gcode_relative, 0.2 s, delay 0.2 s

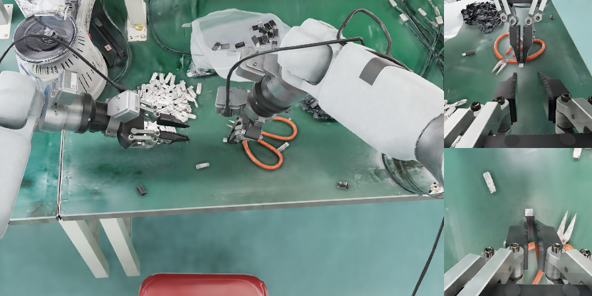R 626 -17 34, 6 34 -94, 98 -19 -1, 10. L 622 70 78, 0 -89 -46, -100 0 -1, 20. Camera 86 31 1068, 45 -2 -89, -5 -100 0

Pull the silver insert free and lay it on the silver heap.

T1 G91 G1 X-2.5 Y2.1 Z8.0 A6.1 B-1.0 C3.1 S0.0
T2 G91 G1 X0.1 Y-7.4 Z-1.4 A0.2 B0.0 C-0.1 S19.8
